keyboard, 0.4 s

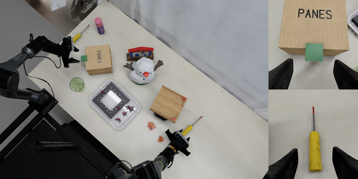R 270 1210 43, 61 58 54, 66 1 -75, 50. L -319 1127 471, 56 82 7, 12 0 -99, 60. Camera 1273, 0 97 24, 100 0 0

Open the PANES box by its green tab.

L> d15 f26 w1
